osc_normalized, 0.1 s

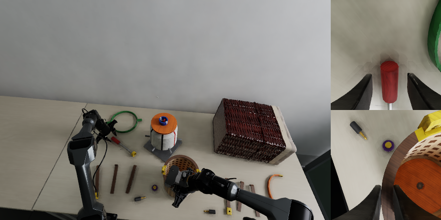R 143 -13 162, 15 42 -89, 92 -39 -2, 13. L 451 369 35, 6 -28 -96, 83 -53 20, 39. Camera -111 36 962, 66 2 -75, 6 -100 3

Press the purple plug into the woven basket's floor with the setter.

[0.000, 0.001, -0.015, 0.000, 0.000, 0.000, 1.00, 0.000, 0.000, 0.000, 0.000, 0.000, 0.000, 0.20]
